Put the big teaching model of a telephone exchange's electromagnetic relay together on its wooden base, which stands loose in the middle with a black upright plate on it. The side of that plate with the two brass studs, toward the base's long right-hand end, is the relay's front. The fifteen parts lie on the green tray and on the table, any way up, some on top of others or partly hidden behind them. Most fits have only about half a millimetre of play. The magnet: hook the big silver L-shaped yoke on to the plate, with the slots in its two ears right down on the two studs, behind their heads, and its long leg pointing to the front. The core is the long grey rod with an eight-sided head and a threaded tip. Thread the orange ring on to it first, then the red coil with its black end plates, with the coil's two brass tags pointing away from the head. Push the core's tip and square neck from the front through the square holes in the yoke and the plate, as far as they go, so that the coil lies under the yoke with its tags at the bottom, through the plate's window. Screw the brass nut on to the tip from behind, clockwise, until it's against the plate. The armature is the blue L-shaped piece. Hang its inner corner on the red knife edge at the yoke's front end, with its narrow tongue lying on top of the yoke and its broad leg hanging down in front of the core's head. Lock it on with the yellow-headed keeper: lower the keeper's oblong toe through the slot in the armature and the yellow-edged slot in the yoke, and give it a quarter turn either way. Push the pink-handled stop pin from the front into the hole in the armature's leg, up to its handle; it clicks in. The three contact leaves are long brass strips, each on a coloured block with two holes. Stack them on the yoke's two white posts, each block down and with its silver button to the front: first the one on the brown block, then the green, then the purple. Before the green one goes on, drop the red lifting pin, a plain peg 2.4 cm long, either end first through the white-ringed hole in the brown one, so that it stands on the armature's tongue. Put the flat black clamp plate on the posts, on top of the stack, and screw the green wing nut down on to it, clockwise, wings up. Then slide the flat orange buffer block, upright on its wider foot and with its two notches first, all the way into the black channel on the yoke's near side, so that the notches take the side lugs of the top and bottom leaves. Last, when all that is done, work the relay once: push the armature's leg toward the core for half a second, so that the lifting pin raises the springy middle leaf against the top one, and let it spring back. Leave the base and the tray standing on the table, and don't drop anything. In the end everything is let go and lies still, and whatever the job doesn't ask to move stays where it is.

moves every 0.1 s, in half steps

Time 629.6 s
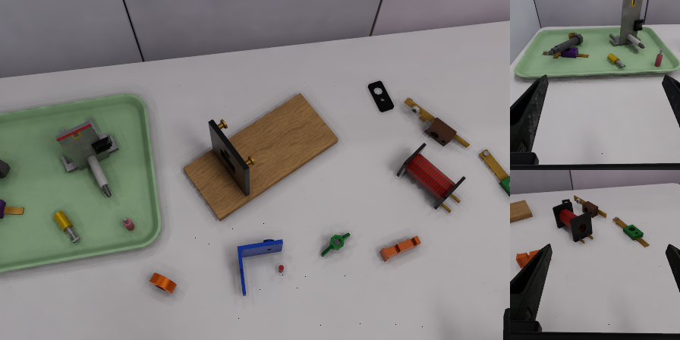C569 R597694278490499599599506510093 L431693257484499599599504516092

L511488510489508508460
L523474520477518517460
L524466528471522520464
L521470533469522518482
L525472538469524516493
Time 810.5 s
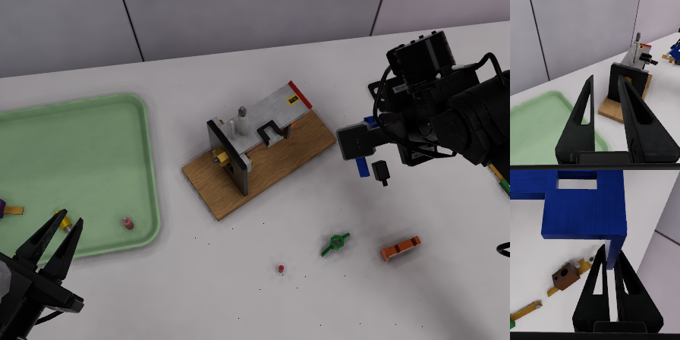C569 R552694346474586543473450583006 L454660299547500588588499453019

R496480512503520535495
R494484513503520533495
R492486511501520533495
R490486511501522535495
R488488510501522533495
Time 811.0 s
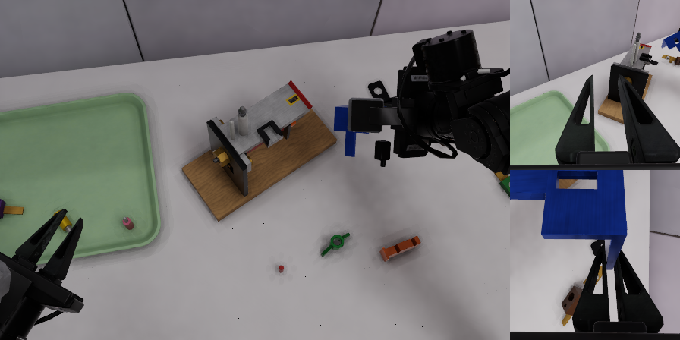C569 R550691349459576550505447585006 L454660299547500588588499453019

R484490510501522533495
R479494507501522533495
R477496507501522533495
R473500504500522530495
R471502506498522530495
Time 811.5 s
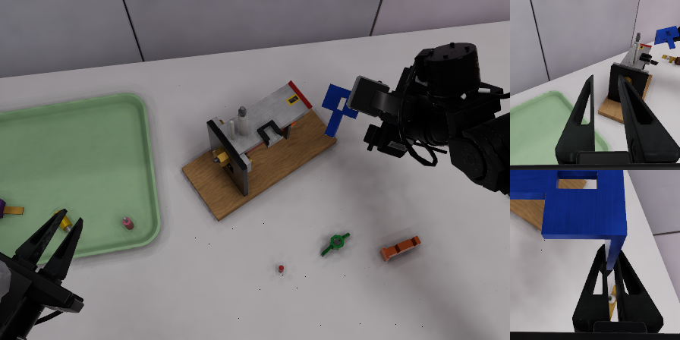C569 R545692352452564559538454580006 L454660299547500588588499453019

R465510505496524530495
R463516505496524528495
R457522502494524525495
R455526501492526525495
R455528501493522523495
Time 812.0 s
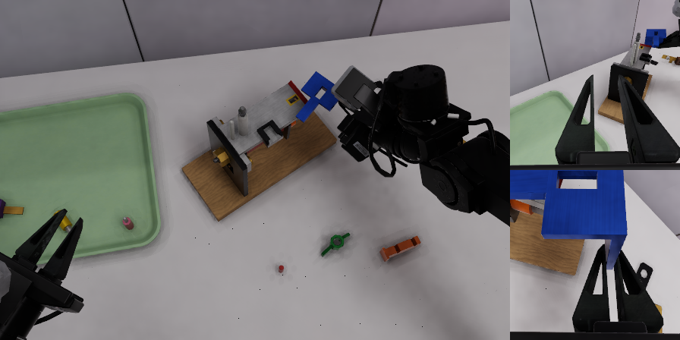C569 R536696353452556568565471570006 L454660299547500588588499453019

R461526502495518519495
R469520504496516516495
R482514501497508510495
R484510502499506508495
R483508504499510510495
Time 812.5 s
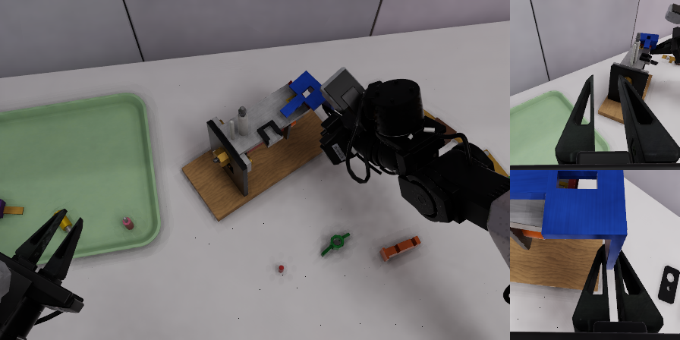C569 R531699353454553571575481563006 L454660299547500588588499453019

R480508501497508510495
R482510501497508508495
R483510504499508508495
R482508501499508510495
R486508502499506506495
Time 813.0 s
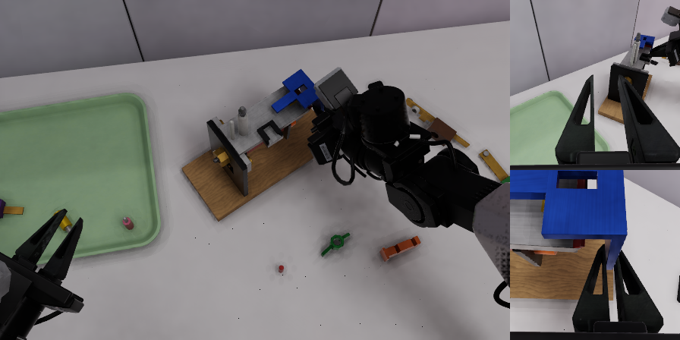C569 R528701353455551573581488558006 L454660299547500588588499453019

R492504501
R496502501
R496498501
R496498501
R496498501
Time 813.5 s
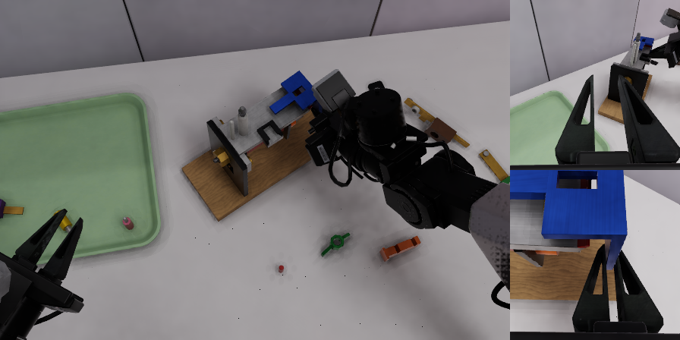C569 R527701353456551574581488557006 L454660299547500588588499453019

R496498501
hold
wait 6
R498504498
R494510497500500502495
R493516493500500502495
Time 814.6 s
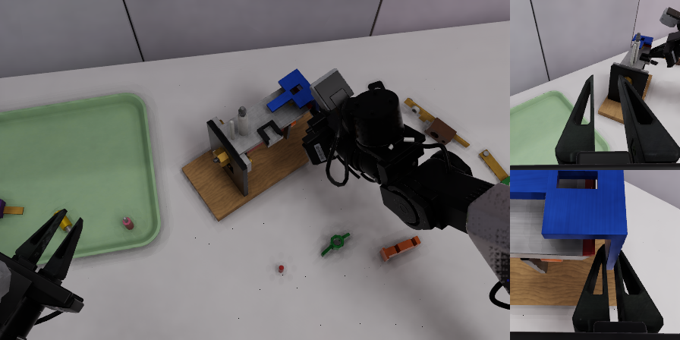C569 R526701353455549575581489557006 L454660299547500588588499453019

R495518493
R497518493
R497518495500500500495
R499512496
R501510496
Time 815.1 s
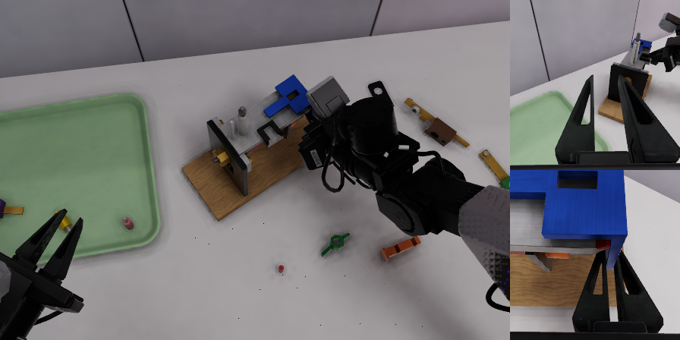C569 R525703353455548575582489557006 L454660299547500588588499453019

R503508496
R501506496
R500506498
R501506496
R501506496
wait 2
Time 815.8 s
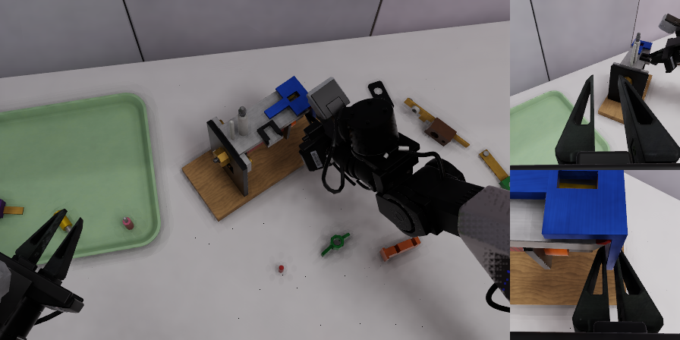C569 R525704352455549575582489557006 L454660299547500588588499453019

hold
R500500500500500500515
R500500500500500500515
R500500500500500500511
hold
hold
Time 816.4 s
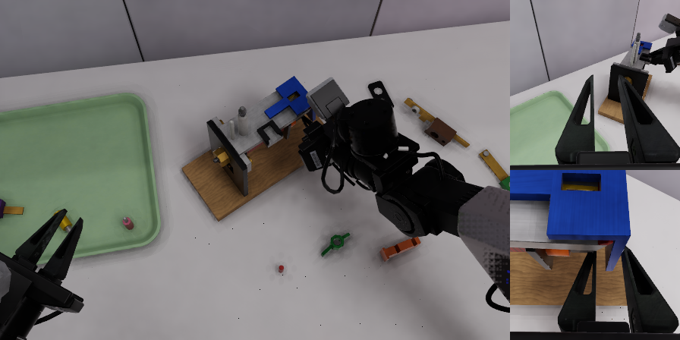C569 R525704352455548575582489557019 L454660299547500588588499453019

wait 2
R513490484
R523476465
R529464456 L495518503486490498531
R527456455 L489534508472480496531
R518468472 L491540509468480497518
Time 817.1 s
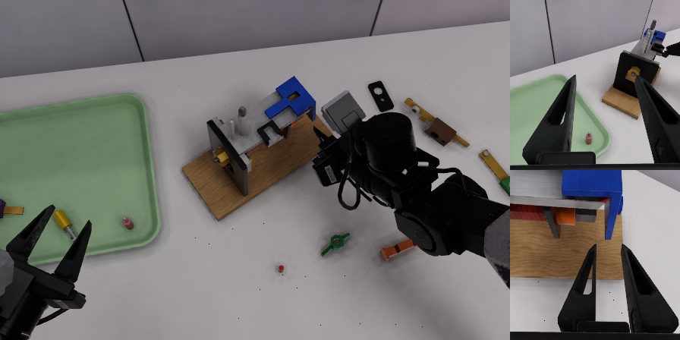C569 R530699345454549574581489557019 L452665300538511592592493462048

R508482489 L491538509468480497500
R502492498 L491540509468480495500
L491540509468480495500
L491542509466480497500
L490542511466480497500
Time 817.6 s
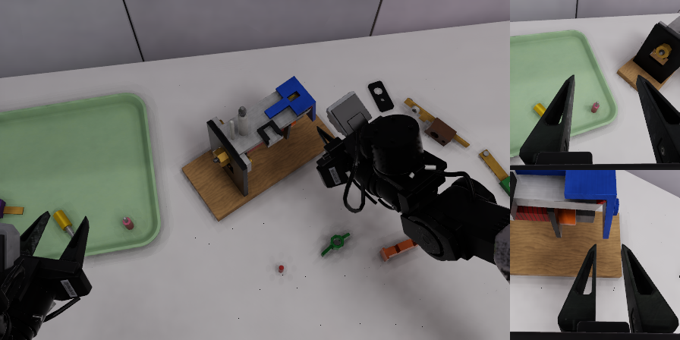C569 R530698344454548575581489557019 L448675302520536591597483485049

L490542511468480497500
L490544513468480497500
L490544511466480497500
L490544513466480497500
L490544513466478497500
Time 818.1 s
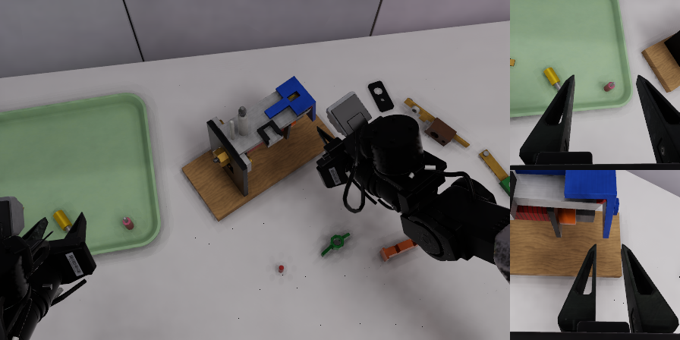C569 R530698344454548575582489557019 L444685304504559581597479510049

L490546513466478497500
L488546512466480499500
L486548512464478499500
L486548514464476497500
L486548514464478497500
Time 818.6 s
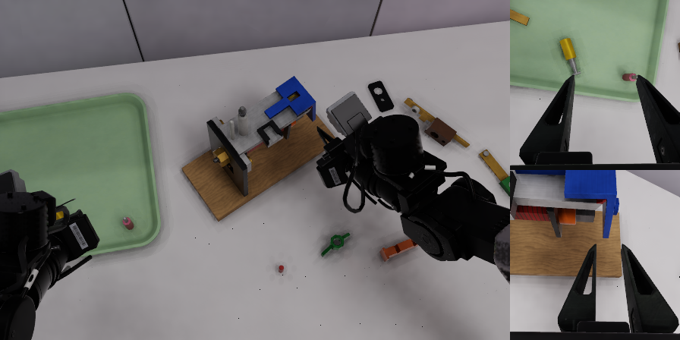C569 R530698344454548575582489557019 L441694307493579560592482535049

L484548514464478499500
L484550512466476499500
L491534509478486499500
L491532507480490499500
L489528506478486499500
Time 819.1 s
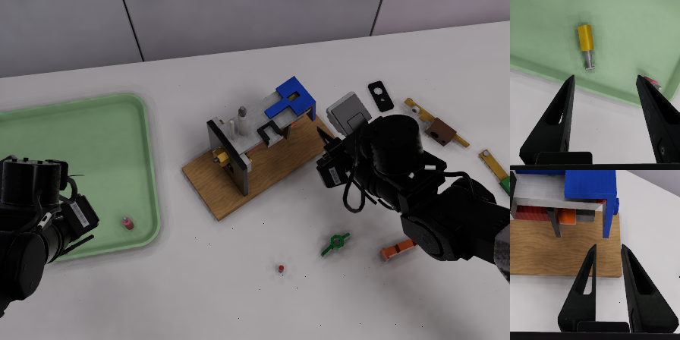C569 R530698344454548575582489557019 L438702308487591540585490551049

L489528508478484499500
L495522507486492500500
L495520505488494500500
L494518501488492500500
L493518503488490500500
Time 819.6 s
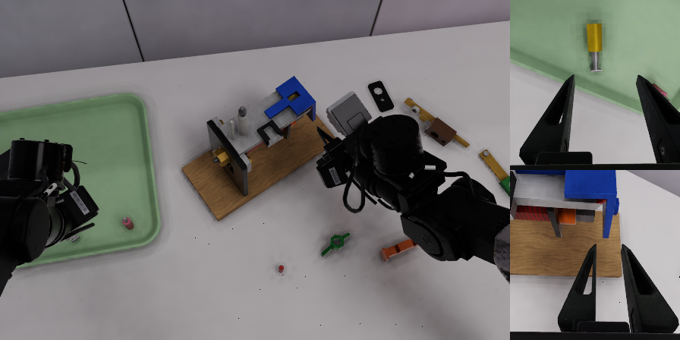C569 R530698344454548575582489557019 L437706310485595528581495559049

L493520503486490500500
L493520505486490498500
L495516503488492498500
L496510501494496501500
L498506502
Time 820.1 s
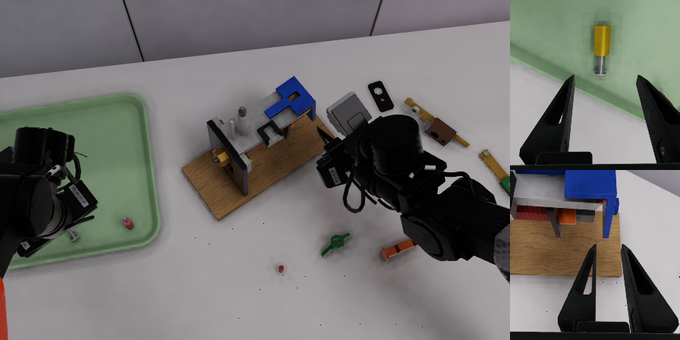C569 R530698344454548575582489557019 L435709310484597520578500563049

hold
hold
L495524505498502500489
L490540511498504500489
L489544508496502499493
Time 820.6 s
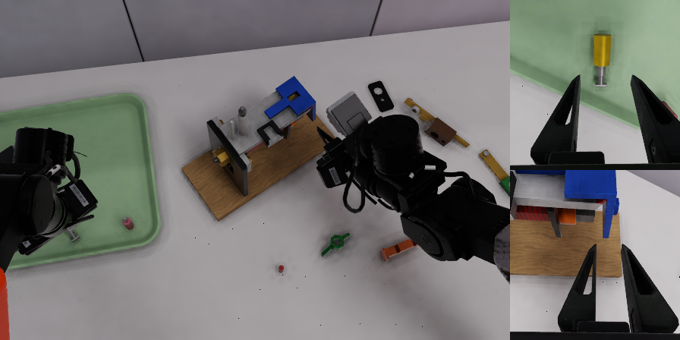C569 R530698344454548575582489557019 L434713312484597520578500562039

L491538505
L493532503
L496528501
L498520502496502499500
L498518502
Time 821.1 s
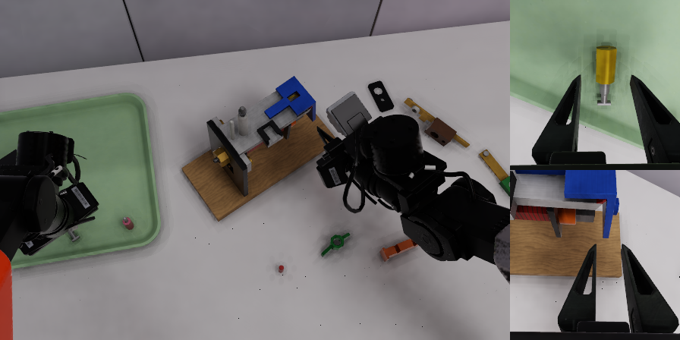C569 R530698344454548575582489557019 L433719313484597519579501562039

L496518501
L497516504
L498518502
L498514500
L498508498
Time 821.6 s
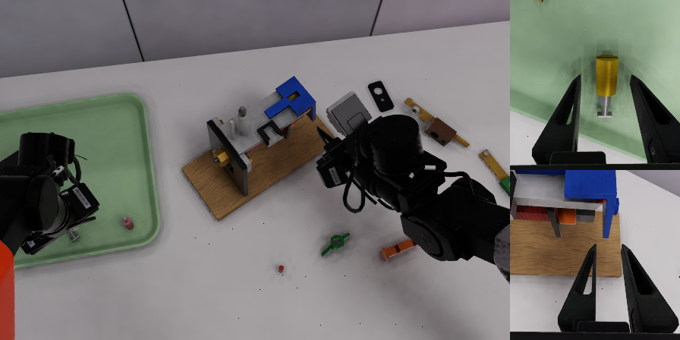C569 R530698344454548575582489557019 L432722314484597518579501562039

hold
L500502500500500500462
L500502500500500500462
L500502500500500500476
L500502498500500500486
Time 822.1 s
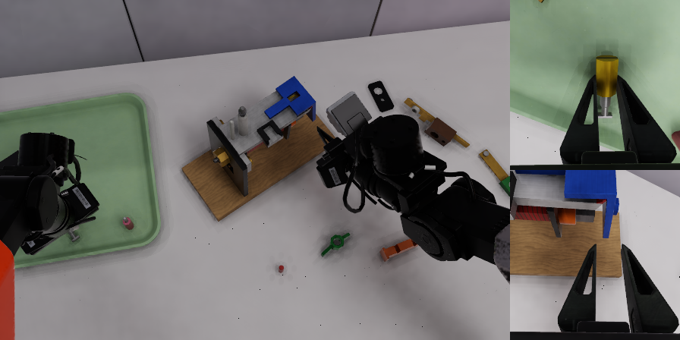C569 R530698344454548575582489557019 L432722314484597518579501562015

L500502498500500500486
L500502498500500500486
hold
hold
hold
hold
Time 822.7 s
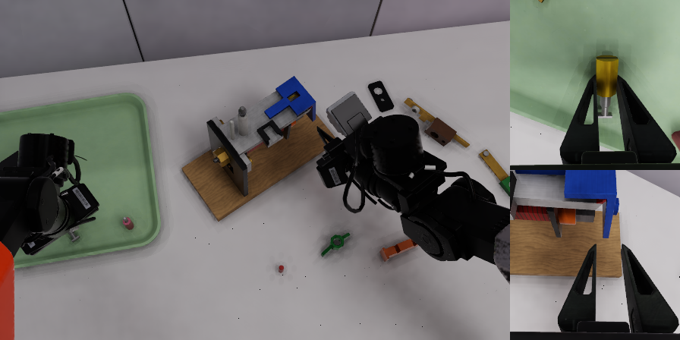C569 R530698344454548575582489557019 L432722314484597519579501562015

R498482488499488508519 L502468500
R494462475498474516519 L502434500502502502490
R498446471499470518510 L519418507513512496490
R500438474501470518500 L539418510524522489490
R496438471501470520500 L550432505526526486490
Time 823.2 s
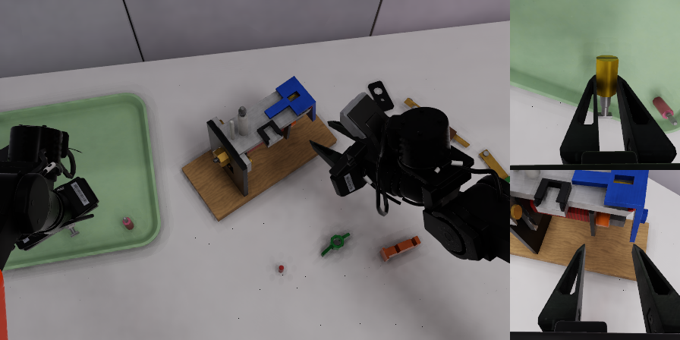C569 R528690337432544559566502575037 L437710313491596525584494554015

R496438473501472520500 L550444503528528486490
R496440471501470518500 L550452501528528486490
R496442471501470518500 L551454499528528486490
R496442471499470520500 L551452499528530486490
R496444471499470520500 L551452499528530488490
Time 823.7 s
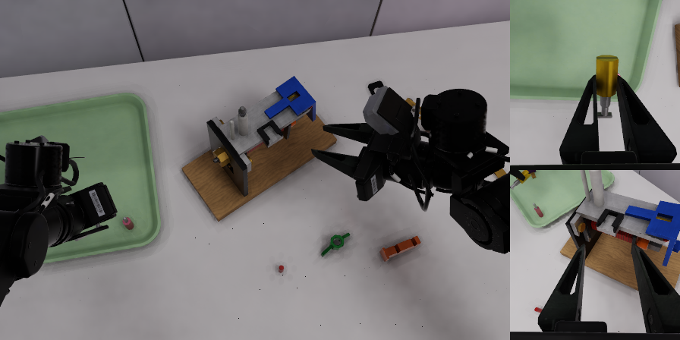C569 R526677328412531536542514590037 L449701314512589544592474528015

R496446473499470518500 L551454499528528486490
R494450473499470518500 L553454498528528486490
R494450473499472518500 L551454497528528486490
R494450473497472518500 L551454499526528486490
R494450473497470520500 L549454499526528486490
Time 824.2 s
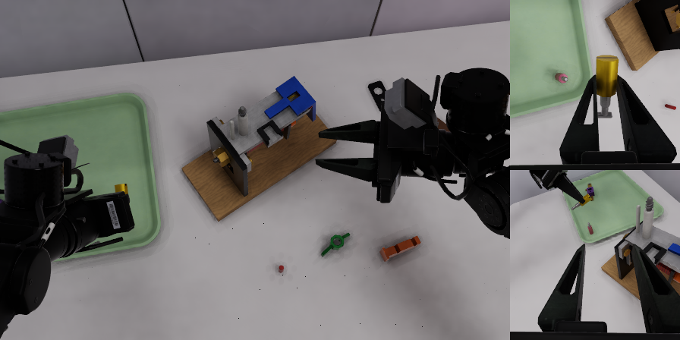C569 R524664320402515509512520597037 L462693314535575556591459498015

R494452475499470520500 L551456499526528486490
R494454475499470518500 L551456497526528488490
R492454471497468518500 L551456497526530488490
R494472485499482510500 L551456497528530486490
R496494499 L551458499526528486490
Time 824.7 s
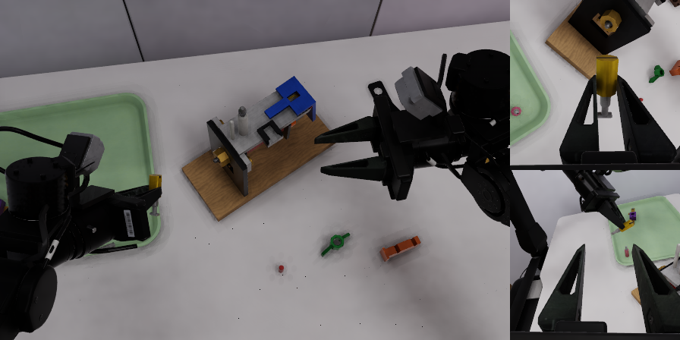C569 R523654314401502488489522597037 L474684314558558558581453466015

L551462497524528485490
L553464500524528485490
L551464499524528487490
L551464499524530487490
L553462500524530485490
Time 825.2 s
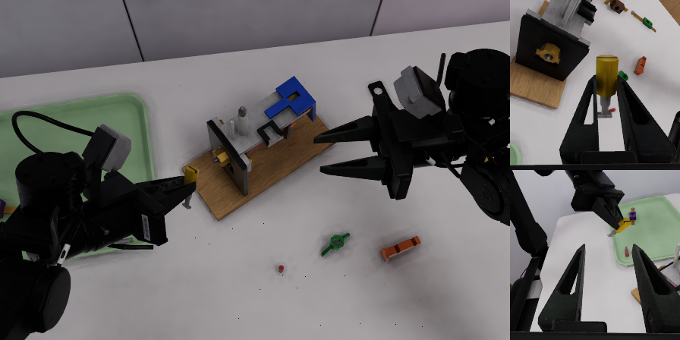C569 R522654314401502488489522597037 L487675313578538550563453438015

L552460502526528486490
L552462502526528486490
L553464500524528485490
L553464500524528487490
L553462500526530488490
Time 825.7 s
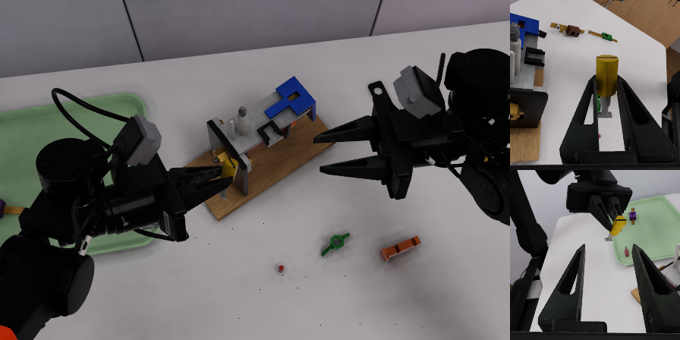C569 R522654314401502488489522597037 L499667312592518534539462416015

L550464501522526487490
L542472502518522488490
L536476501516518490490
L522484501509510493490
L518486501507510495490
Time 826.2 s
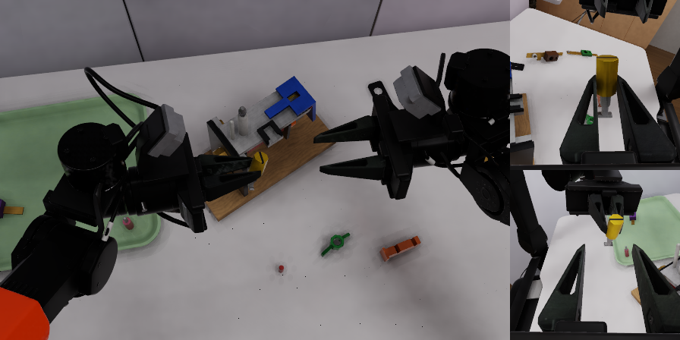C569 R522654314401502488489522597037 L506662312597508521523470407015

L518482499509510495490
L518480499511508496490
L516482498509508495490
L516482498509510495490
L516484498509508495490
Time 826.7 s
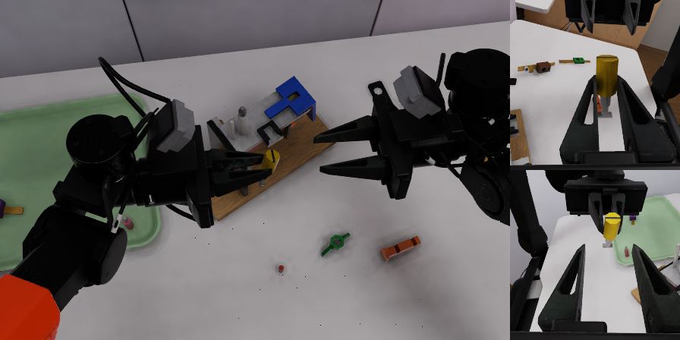C569 R522654314401502488489522597037 L510660312599503515515475404015

L516484498509508495490
L510486498505506497490
L506490499
L504492499
L502490498
L503490496
L503490496
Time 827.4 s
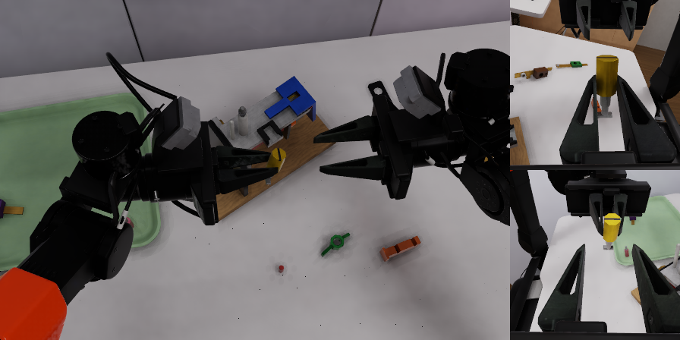C569 R522654314401502488489522597037 L511659312599502512512477404015

L503492496
L502494498
L500496500
hold
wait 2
R482504501500502502493
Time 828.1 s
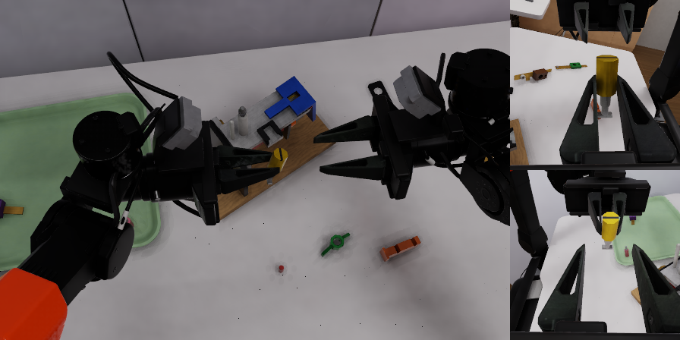C569 R522654314401502488489521597036 L512658312599501512512477403015

R465506501497502504493
R466510497
R474512500
R476506500498502502500
R478504501
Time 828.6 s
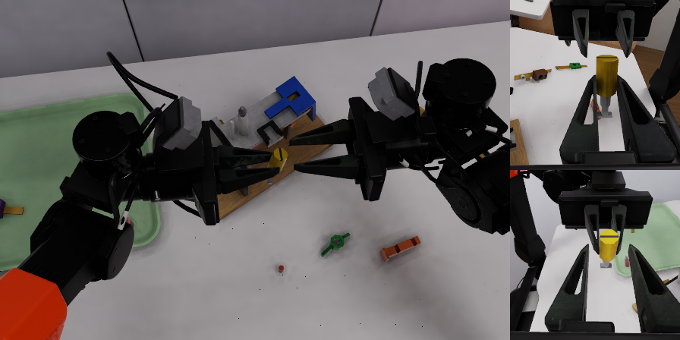C569 R515654314401499489489522597031 L512658312599501512512477403015

R486506500
R488506500
R486504500
R484502498
R484502500
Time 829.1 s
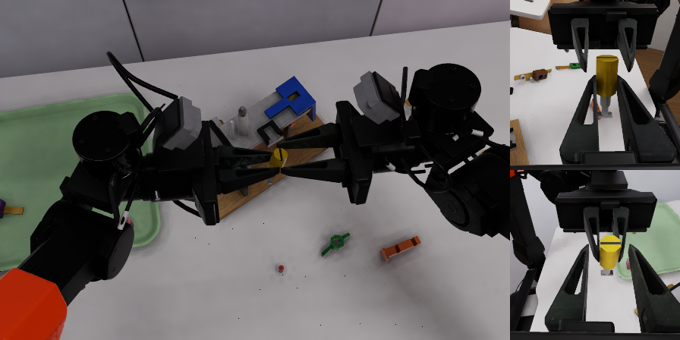C569 R511655313401500489489523597031 L512658312599501512512477403015

R490500501
R496502501
hold
R500500502500500500469
R500500502500500500469
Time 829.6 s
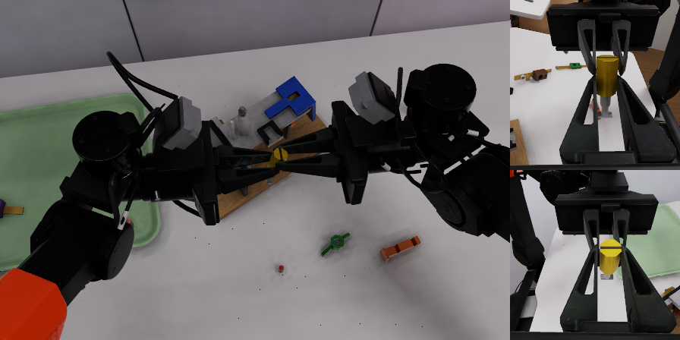C569 R510655313401500489489522597016 L512658312599501512512477403015

R500500502500500500484
R500500502500500500486
R500502500500500500486
R502500500500500500486
R502500500
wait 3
L500500500500500500516
L500500500500500500516
L500500500500500500512
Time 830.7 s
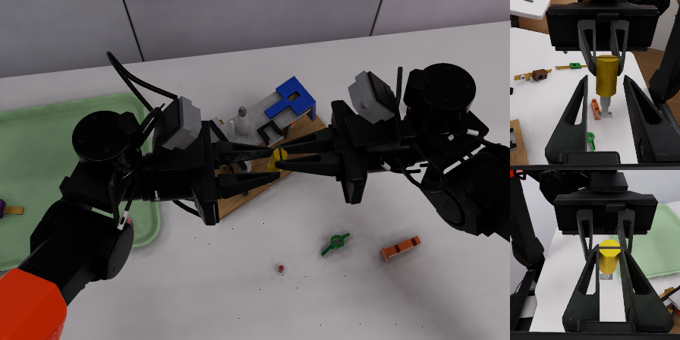C569 R510655313401500489489522597015 L511658312599501512512477403028

hold
hold
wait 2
L474498496
L446498494502498500500
L430498496
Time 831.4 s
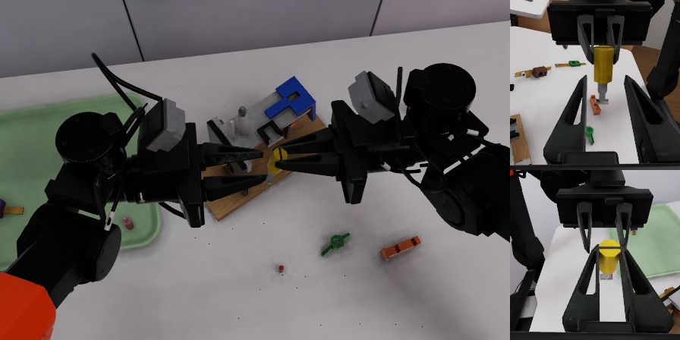C569 R510655313401500489489522597015 L506658311599501511511477403029

L430498494
R505512521503516494490 L433498490506482503500
R510520540503532490490 L433502488508466503500
R512522544504536488490 L433498478510460503500
R510520540506534489490 L431496474511460506500
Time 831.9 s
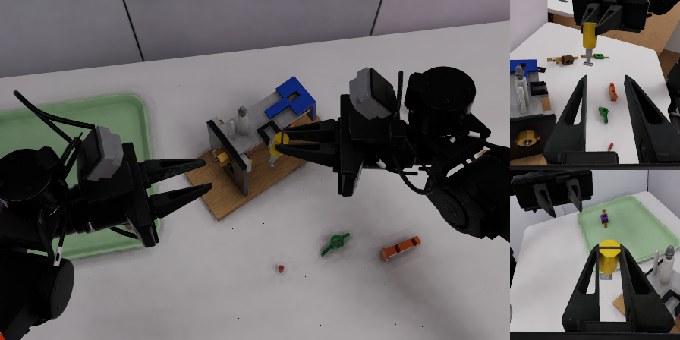C569 R511659321401507510511521597015 L490659309595503532532482407029

R510520540503534490490 L433494472511462506500
R510522540503534490490 L433494474512462504500
R510524542504534488490 L433496474512462504500
R508524542504532488490 L433498474509460505500
R508524542504532488490 L433498474509460505500
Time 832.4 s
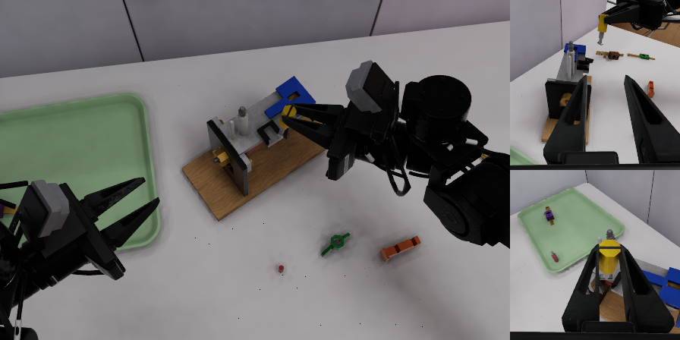C569 R514665333410515541543515589015 L474660305578504563563490423029

R506526541504534488490 L433496472511462506500
R506526541502534488490 L433498472511462506500
R506526541501532490490 L435498474510462503500
R502518525501520494490 L460498480508478503500
R499516520501516494490 L466498483506482503500
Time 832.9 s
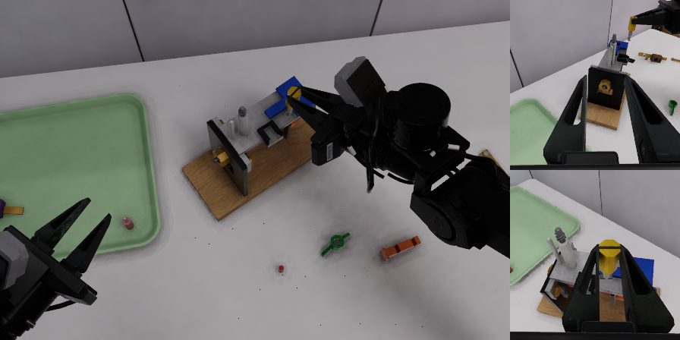C569 R517670342425521563566508575015 L461660300558502582582496442029

R502516525501518494490 L463500489506478503500
R500516524501518494490 L464502487506478503500
R499512520501514496490 L473502488506484503500
R498510516501512496490 L485500492502492502500
R502510516501512496490 L494500497
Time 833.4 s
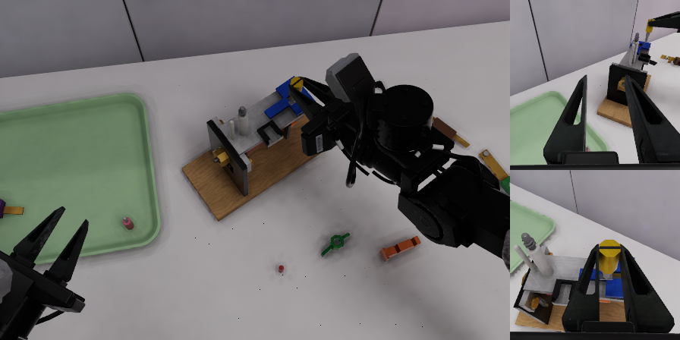C569 R518673348436524573576504565015 L455660299547500588588499453029

R500510514500510498490
R500508514500510498490
R500508514501510496490
R500508514501510496490
R499508510500508498490
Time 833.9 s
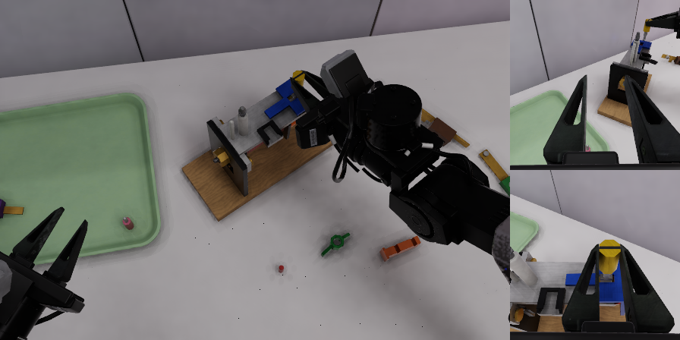C569 R518675351444525579581501558015 L455661299547500588588499453029

R497504506
R496502501
hold
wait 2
R498506502502500498490
R497514504503500496490
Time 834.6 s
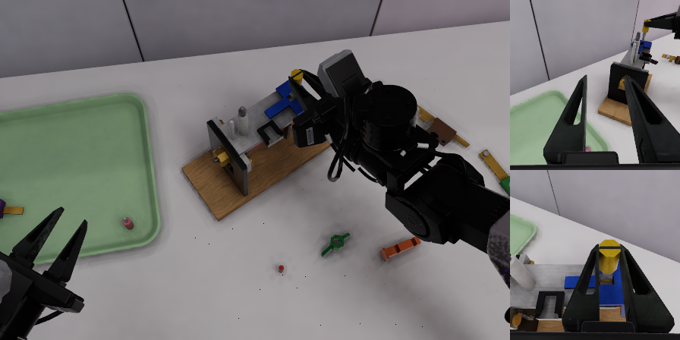C569 R518675352444524580582501557015 L454661299547500588588499453029

R500524502
R502532500
R500526498
R496518497
R500508498
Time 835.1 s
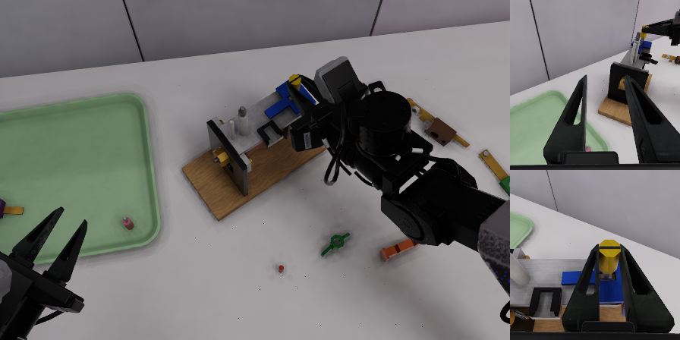C569 R518679352445524580582500557015 L454661299547500588588499453029

R507504497
R508504499
R506506503
R503508505
R501506504
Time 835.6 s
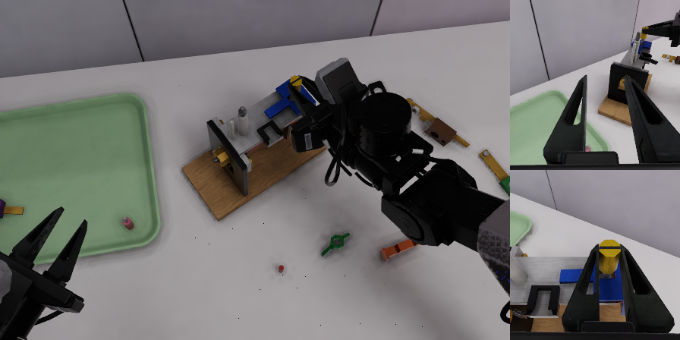C569 R518680352445524580582500557015 L454661299547500588588499453029

R496506499
R494508497
R497508495
R499508494
R505510497
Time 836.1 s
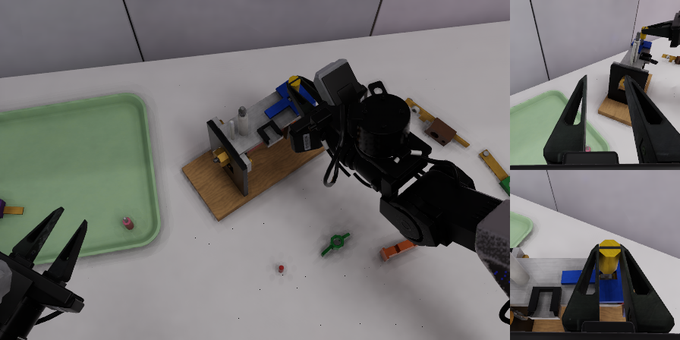C569 R517680352445523580582500557015 L454661299547500588588499453029

R508510499
R504514501
R500514502
R500520502
R502524502
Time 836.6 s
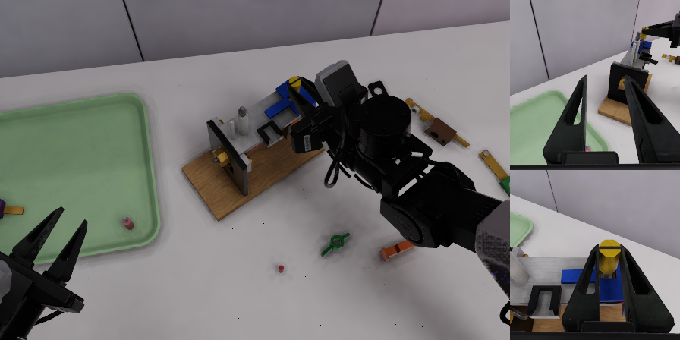C569 R518680352445523580582500557015 L454661299547500588588499453029

R502524502
R502524502
R500524502
R502522502
R502522502
